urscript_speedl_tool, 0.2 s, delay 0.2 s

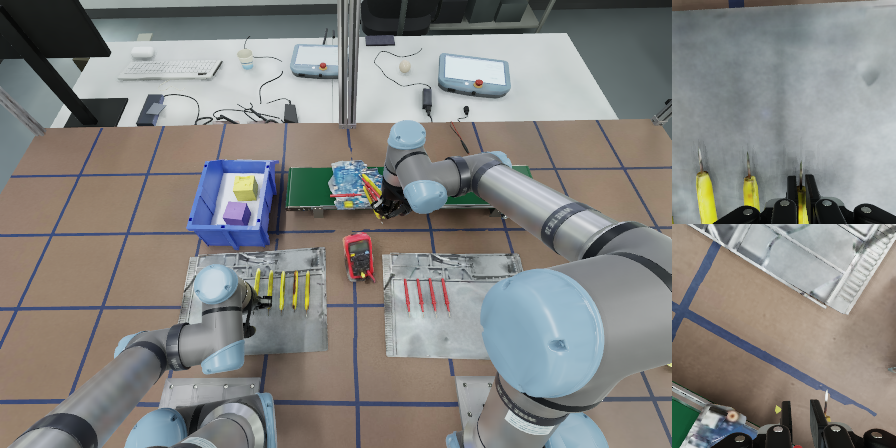R 144 826 507, 0 100 0, -86 0 -50, 17. L -239 905 257, 0 99 14, -100 0 -1, 9. Camera 930, -1 87 50, 100 1 0

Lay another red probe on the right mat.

speedl(in_tool([-0.023, 0.000, 0.002, 0.00, 0.00, 0.00]), a=5) # right
rq_move(206) # right
speedl(in_tool([-0.040, 0.001, -0.164, 0.01, 0.16, 0.01]), a=5) # left
rq_move(191) # left
